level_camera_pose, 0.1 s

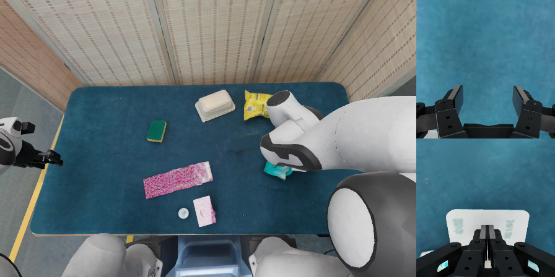R 342 765 222, 49 82 -31, -53 0 -85, 1. L -567 656 179, 0 100 -1, 99 0 15, 54. Camera 864, -3 93 38, 100 3 0
R586691306549582469447500415001 L358664295500600499599500515054

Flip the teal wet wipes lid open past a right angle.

R582687308545585471446499416016 L358664295501600499599500515054
